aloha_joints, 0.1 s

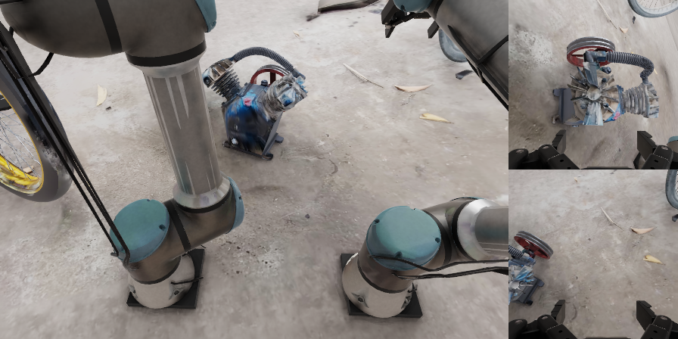R joints -71 -55 -111 -76 82 -163, 384 -297 433, 48 1 -88, 1 -100 -1, 88. L joints -57 -97 -93 -110 54 -118, 508 230 295, -3 -71 -71, -33 -66 68, 88. Camera -338 5 751, 69 4 -72, 4 -100 -2
[-1.002, -1.694, -1.626, -1.911, 0.950, -2.056, 1.00, -1.240, -0.952, -1.945, -1.329, 1.427, -2.849, 1.00]

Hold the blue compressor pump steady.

[-1.001, -1.732, -1.629, -1.912, 0.935, -2.030, 1.00, -1.240, -0.952, -1.945, -1.329, 1.427, -2.849, 1.00]
